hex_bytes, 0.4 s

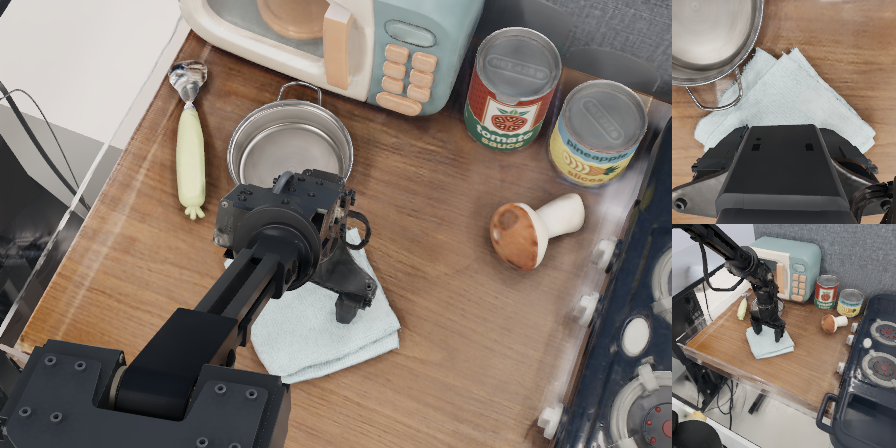R -19 746 276, 0 100 1, 91 0 -41, 51. Camera 770, 0 91 40, 100 0 0

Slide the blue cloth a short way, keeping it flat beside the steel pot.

7AE79283A806832A28000
